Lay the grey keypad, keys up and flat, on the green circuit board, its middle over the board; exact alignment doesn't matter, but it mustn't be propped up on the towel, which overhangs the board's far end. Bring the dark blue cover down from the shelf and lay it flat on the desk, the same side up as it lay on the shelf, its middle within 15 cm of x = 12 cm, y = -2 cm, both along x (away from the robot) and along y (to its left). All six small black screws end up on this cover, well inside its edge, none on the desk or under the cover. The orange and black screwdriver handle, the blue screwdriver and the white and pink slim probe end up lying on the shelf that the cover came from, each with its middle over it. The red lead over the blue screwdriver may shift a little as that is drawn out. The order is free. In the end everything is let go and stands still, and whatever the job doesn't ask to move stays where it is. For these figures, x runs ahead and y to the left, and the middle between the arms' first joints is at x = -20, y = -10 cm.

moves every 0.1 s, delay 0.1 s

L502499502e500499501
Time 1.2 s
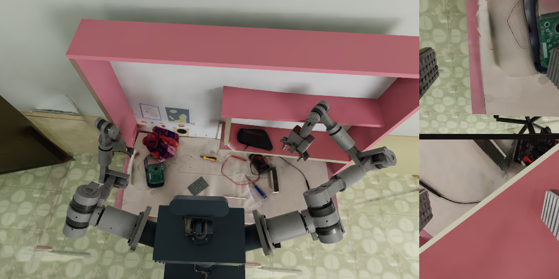C562 R601797383500600498431502572082e657740348 L386810388498600500600502495082e381789351

L512498508502503499500e503498503
L522496516505507499500e505496506
L533494522506509499500e507494510
L544492527507511499500e509491514
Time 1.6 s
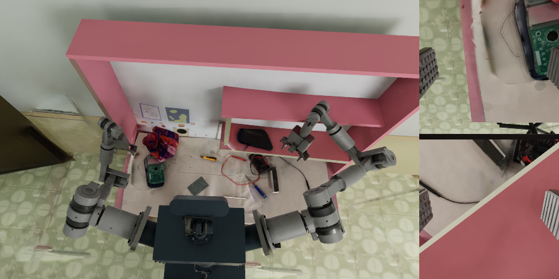C562 R601797383500600498431502572082e657740348 L394809395499600506599502487082e382787354

L555490529508514499500e511488516
L565489526509516499500e513486518
L574489521509518498500e514485519
L581491514507519498500e516482520
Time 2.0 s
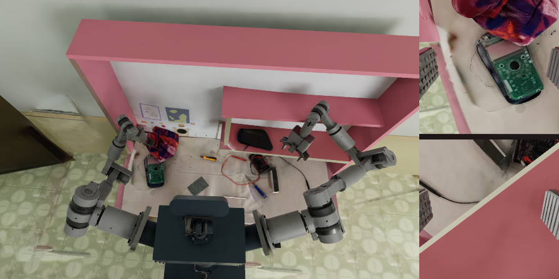C562 R601797383500600498431502572082e657740348 L421805406504598519594503465082e387781361

L585494505506519498500e517480521
L587499494505520498500e518479520
L585505483503520498500e519478519
L579512473501518499500e520477518
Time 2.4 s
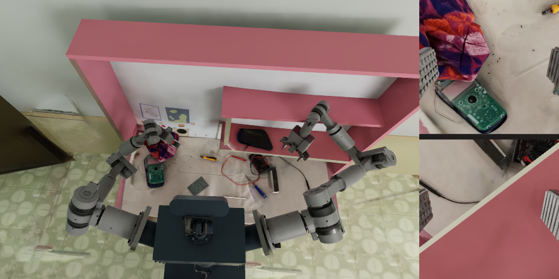C562 R601797383500600498431502572082e657740348 L454804404513596523582502443082e393774368

L570518465499517500500e521476518
L560524459497515502500e521475516
L547530457496513503500e522475515
L535534457495511504500e520475513
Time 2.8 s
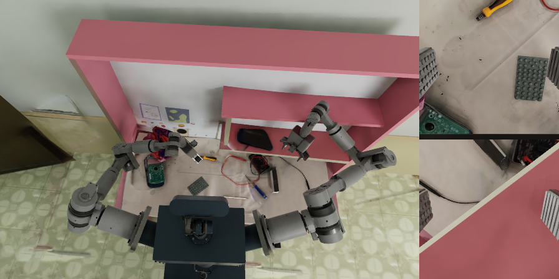C562 R601797383500600498431502572082e657740348 L482814388518597517567501425082e401764375

L523537459494508505500e520476511
L514537463495505506500e520477510
L505536468495503507500e519478508
L498534474495501506500e517480507
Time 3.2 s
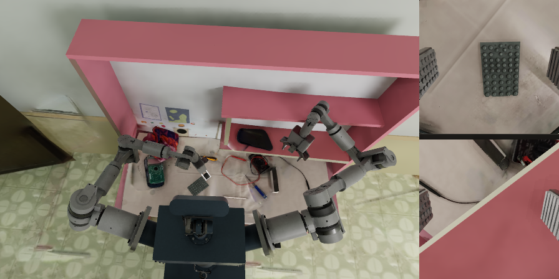C562 R601797383500600498431502572082e657740348 L490830372512599507559499419082e408754379

L493531480496499506500e514482505
L490528485497499506500e513484504
L490523489498499505500e511487503
L490517492498498504500e509490502
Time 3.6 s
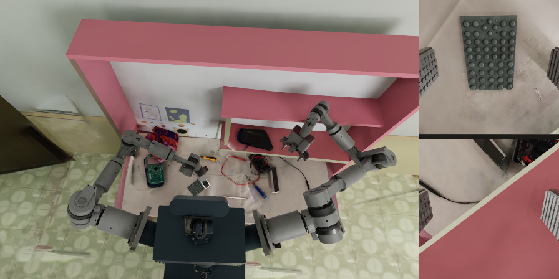C562 R601797383500600498431502572082e657740348 L487843365504600502561499420082e414747381

L493512494499498503500e507492501
L496506496e505496501
L499501496e502498500
L501500496
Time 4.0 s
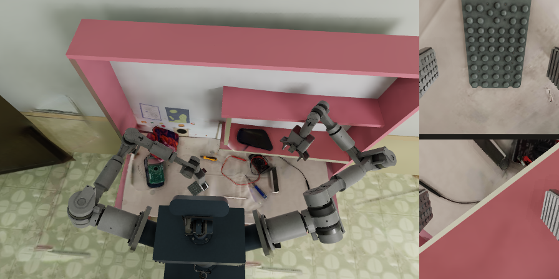C562 R601797383500600498431502572082e657740348 L484848364500600502562501422082e416744382

L502499497
L502499497
L501499496
L501499496
L501499498
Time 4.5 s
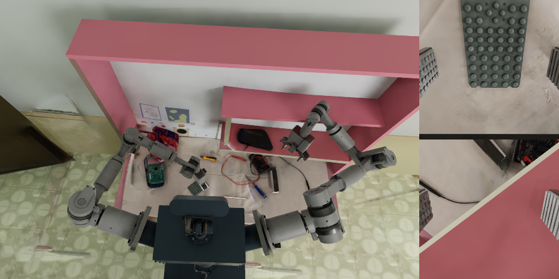C562 R601797383500600498431502572082e657740348 L484848364500600501562501422082e416744382

hold
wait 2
L499510498
L498519497
L496527497
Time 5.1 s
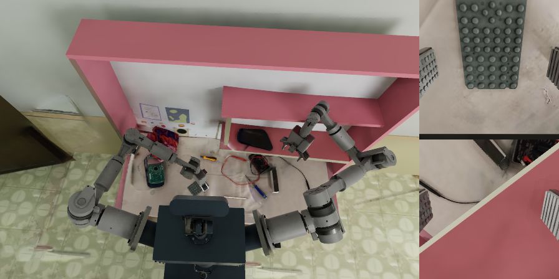C562 R601797383500600498431502572082e657740348 L484850363500600501562501422082e417745381

L496531497
L497525497
L498515498
L500507500
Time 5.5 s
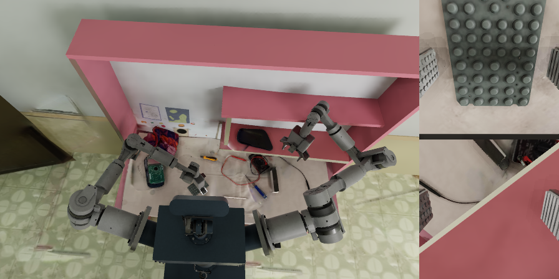C562 R601797383500600498431502572082e657740348 L482861362500600501562501422082e416752379

L500502500
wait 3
L500501500
L500502500
L500502500
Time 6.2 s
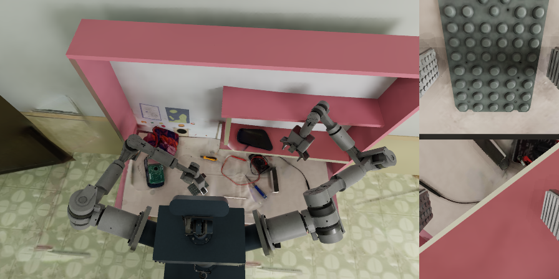C562 R601797383500600498431502572082e657740348 L483862362500600501562501422082e417752378

L500502500
L500503500
L500503500
L500502500
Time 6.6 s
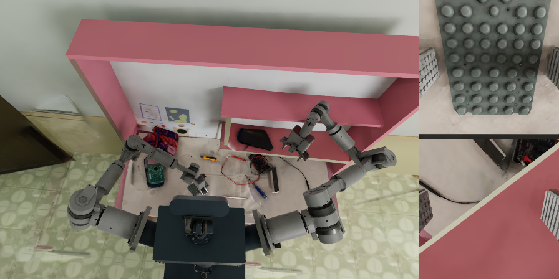C562 R601797383500600498431502572082e657740348 L483863362500600501562501422082e417753378

L500502500
L500500500
L500500500
L499500500
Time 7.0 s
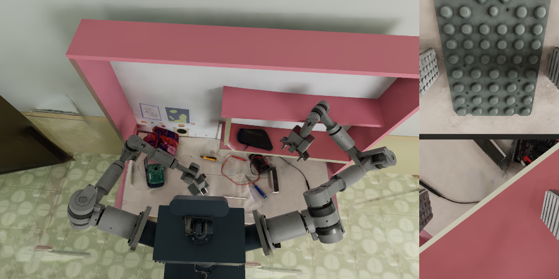C562 R601797383500600498431502572082e657740348 L483863362500600501562501421082e417753378

L499499500
hold
L500497500
L500495500
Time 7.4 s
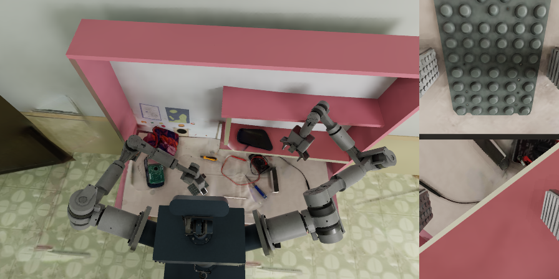C562 R601797383500600498431502572082e657740348 L483863362500600501562501422082e417753378

L500497500
hold
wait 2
L500500500499500500481
L500500500499500500481
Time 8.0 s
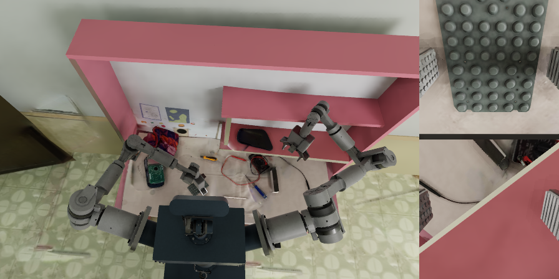C562 R601797383500600498431502572082e657740348 L483862362500600501562500422080e416753378

L500500500500500500486
L500500499500500500494
L500498499500500500494
L500499500500500500494
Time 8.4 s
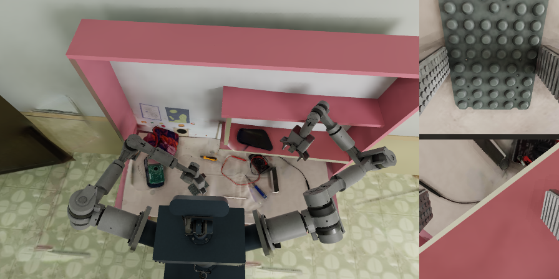C562 R601797383500600498431502572082e657740348 L483861362500600501562500422069e416752378

L500500500500500500504
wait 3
L498489500
L496478500
L491474502
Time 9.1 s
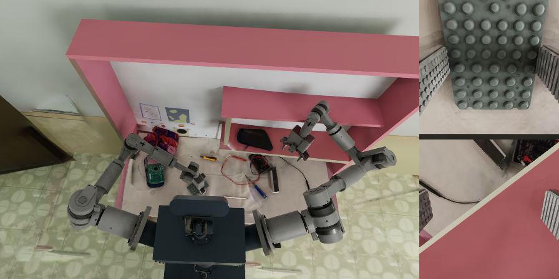C562 R601797383500600498431502572082e657740348 L482858362500600501562501422069e415750379

L486474503
L479479506500491500500
L474485507500482500500
L457491510500475500500
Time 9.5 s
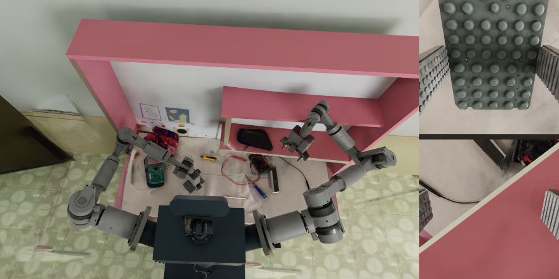C562 R601797383500600498431502572082e657740348 L475848363500600501569500428069e406745383

L442495514500469500500
L435498515500467500500
L435499515500467500500
L434499514499468500500
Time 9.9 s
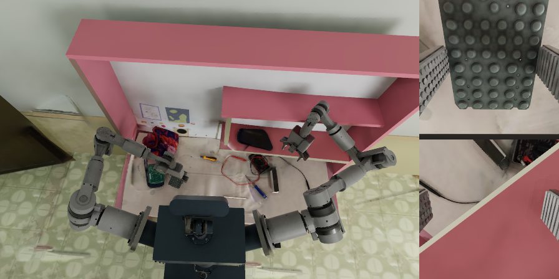C562 R601797383500600498431502572082e657740348 L448846371500600501596500472069e379746381

L435499514499468500500e430503474
L449502512500474500500e446507474
L462506508500480500500
L476514505500489500500
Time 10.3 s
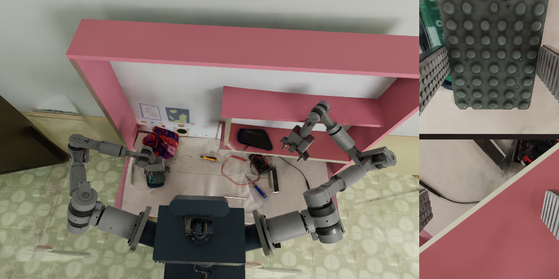C562 R601797383500600498431502572082e657740348 L428847376500600500600500508069e358747375

L485520505500497500500
L493518502
L496513502
L498507500e499509495
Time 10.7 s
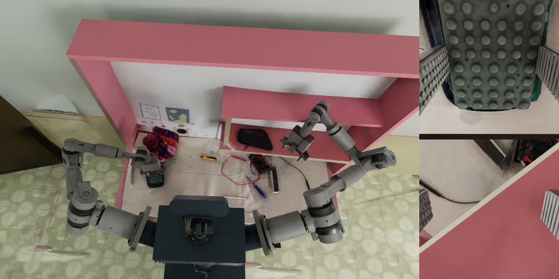C562 R601797383500600498431502572082e657740348 L423853379500600501599500514069e353749371

L499502500e499507496
hold
hold
hold
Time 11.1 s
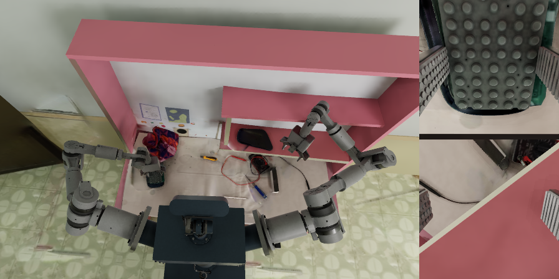C562 R601797383500600498431502572082e657740348 L422854378500600500599500514069e352751370

hold
R490501498500500500460 L500500500500500500514
R480502495501500500460 L500500500500500500513
R461504495502500501460 L503490500500500498511
R448505495503500501460 L506480500499500496505
R441503509508501502465 L513474501499501494500
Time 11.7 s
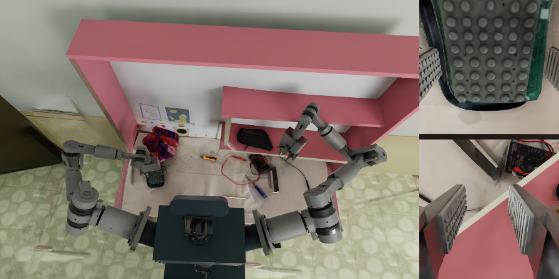C562 R590799382500600499432501573028e650744353 L423852378502600500599498514079e351750370

R441502524513502503479 L520472501499502491500e492496496
R451499538518503504500e468505517 L535475500498507484500e489502491
R460498548520504504500e478501512 L547481498497510479500
R470497547517503502500 L555485498497512476500
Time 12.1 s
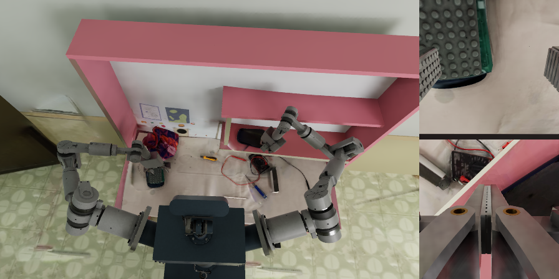C562 R569799395497598522436482574000e635750362 L436841378521598495598480506079e348748368

R475498540515503502500 L560488498497513474500
R483502526509502502500 L562489497497513474500
R489507514504500501500 L562490497497513474500
R492509509 L563489497496513474500
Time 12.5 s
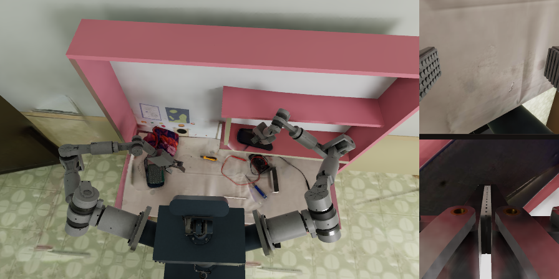C562 R561799410496592539440467572000e629751365 L462835375554582482582444488079e350754367

R493510504e498497502 L563489497496513475500
R497506502e501493503 L561489497496512476500
L559489497496511476500
L544491497496508482500
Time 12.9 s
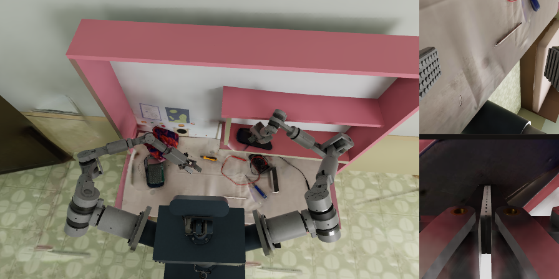C562 R558801413496591541439465571000e628751366 L487831373574557464552418478079e364767366

L529494498497505489500
L514497500499503495500
Re501495502 L505498500
Re501495502
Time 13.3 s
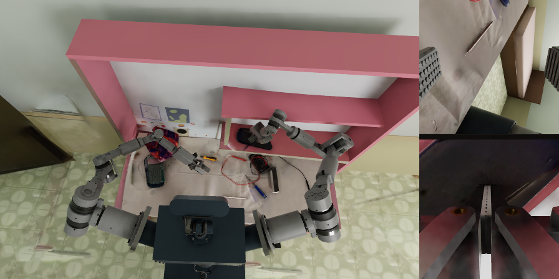C562 R558801413496591541439465571000e628751366 L497829372578545457539410478079e377774365

hold
hold
hold
R497500496
R494500492
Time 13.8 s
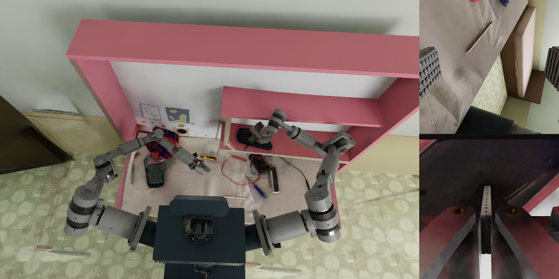C562 R558801413496591541439465571000e628750366 L497829372578545457539410478079e377774365

R493500490
R493501490
R493501491e496494504
R493501490e496492505
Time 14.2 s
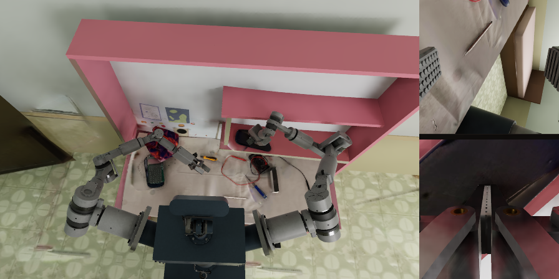C562 R556801410496591541440465572000e626750367 L497829372578545457539410478079e377774365

R496500494
R496500495
R496500493
R495500493
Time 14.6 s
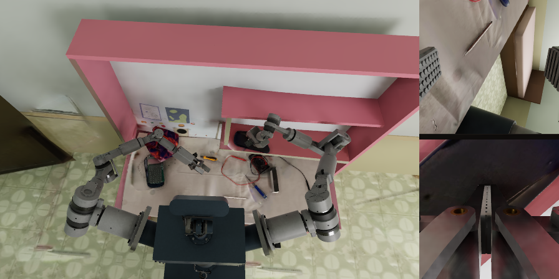C562 R553801407496591541440465572000e625748368 L497829372578545457539410478079e377774365

R495501494e498491504
R496501494e499489505
R498500495
R497500496
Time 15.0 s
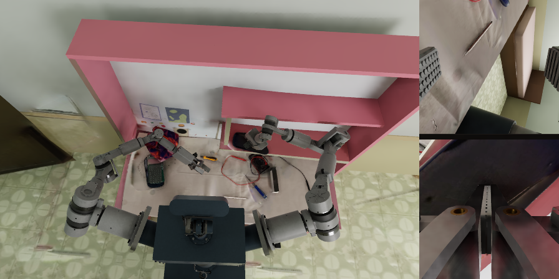C562 R552801405496591541439465572000e624746369 L497829372578545457539410478079e377774365

R497501496
R497501496
R497500496e499490504
R498500496e500487504
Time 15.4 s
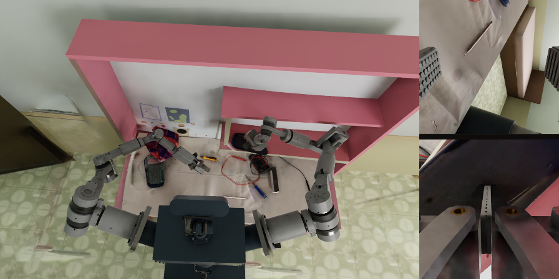C562 R550801403496591541440465572000e623746370 L497829372578545457539410478079e377774365

R499500497
R499501498
R498501498
R499500497e500491503
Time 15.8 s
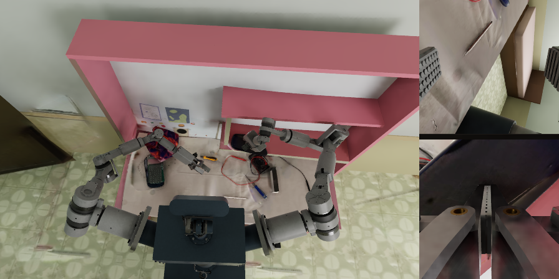C562 R550801402496591541439465572000e623743371 L497829372578545457539410478079e377774365

R499500497e500488504
R499500498
R499500498
R498500498
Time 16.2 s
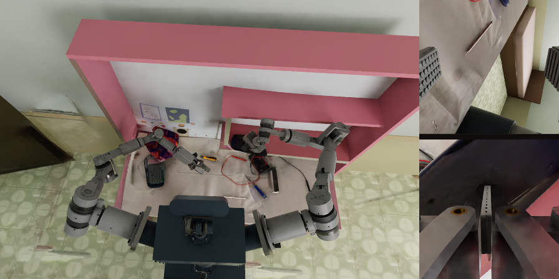C562 R549801401496591541439465571000e623740372 L497829372578545457539410478079e377774365

R498501498
R499501498e500489503
R499500497e500486504
R500500498
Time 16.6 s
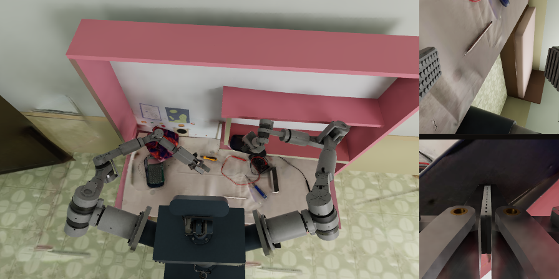C562 R548801400496591541439465571000e622739372 L497829372578545457539410478079e377774365

hold
hold
Re500495501
Re500495501
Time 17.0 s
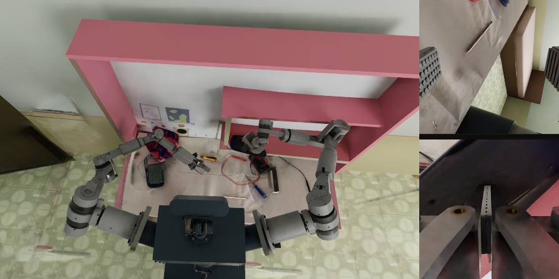C562 R548801400496591541439465571000e622737373 L497829372578545457539410478079e377774365

hold
R500500500
hold
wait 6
R501492499 L508495500500496498460
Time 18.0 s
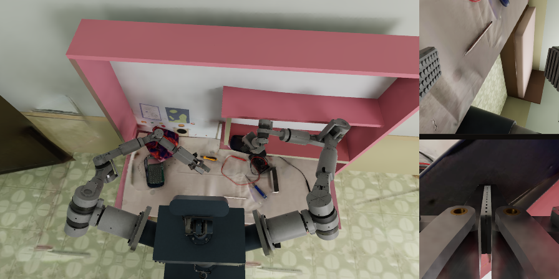C562 R548801400496591541439465571000e623736373 L497829372578545457539410478079e376775364

R502484498 L516490500499492495460
R514487488493498499500 L529482499498487492468
R527494477486496498500e527476494 L540475500498483490487
R543497470480495496500e539473488 L546471500498481488506
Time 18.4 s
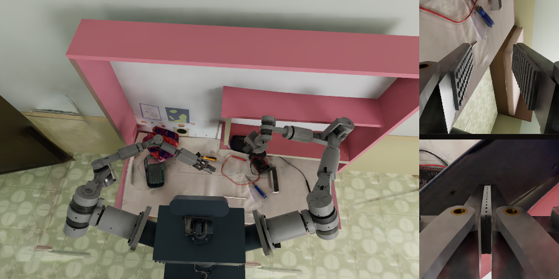C562 R551798394496595532437472573000e627731372 L507823373588537470534407485033e375779360

R555497467475493494500 L549471503498479487505
R563498478483496496500 L546474504497480487500
R567499488492500499500 L541477506497480488500
R567500496496500499500 L530485505499484491500
